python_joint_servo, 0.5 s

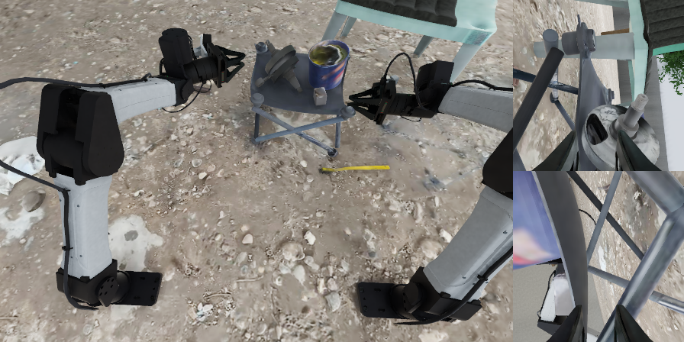R joints -9 128 94 -24 -77 41, 496 -255 158, 27 94 -19, -19 -14 -97, 21. L joints -13 139 106 23 42 -76, 609 78 197, 56 -82 -11, -5 -17 98, 26. Camera 54 5 573, 45 2 -90, 4 -100 0
right.servo_j([-0.160, 2.226, 1.635, -0.425, -1.352, 0.707])
right.gripper.move(0.021)
left.servo_j([-0.234, 2.418, 1.854, 0.406, 0.732, -1.328])
left.gripper.move(0.026)

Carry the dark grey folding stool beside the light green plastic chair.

right.servo_j([-0.249, 2.058, 1.552, -0.449, -1.376, 0.694])
left.servo_j([-0.183, 2.294, 1.710, 0.418, 0.749, -1.326])
